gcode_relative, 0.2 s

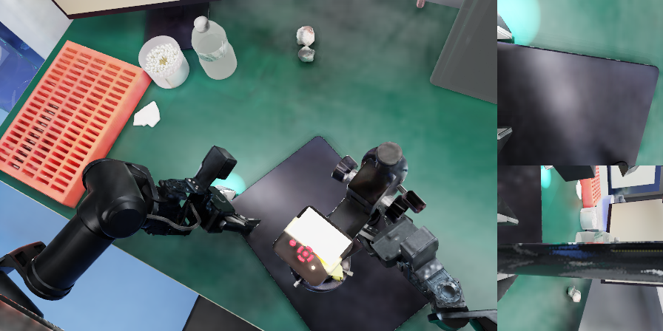R 413 -127 75, 50 84 -20, 86 -51 0, 45. L 328 86 26, 34 -40 -85, -43 -87 24, 85. Camera 222 -145 850, 22 30 -93, 40 -90 -19

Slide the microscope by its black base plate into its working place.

T1 G91 G1 X-7.2 Y1.3 Z-0.2 A-0.1 B0.0 C2.0 S41.7
T2 G91 G1 X-13.4 Y-2.3 Z0.7 A0.4 B0.0 C2.0 S81.6
